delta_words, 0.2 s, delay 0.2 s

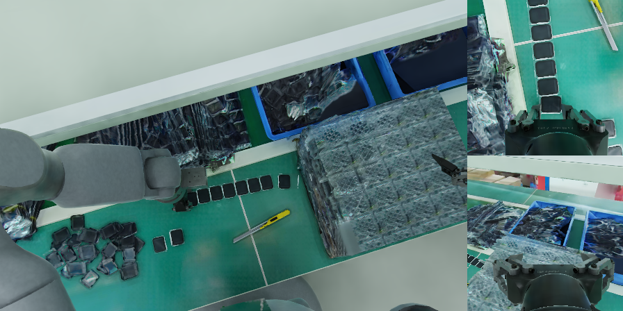R 419 828 253, -45 58 67, 82 -3 58, 102. L -110 1145 190, 14 99 1, 10 0 -100, 35. Camera 1157, 0 97 26, 100 0 0

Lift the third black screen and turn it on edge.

L up 21 away 2 tipaway 0 close 11
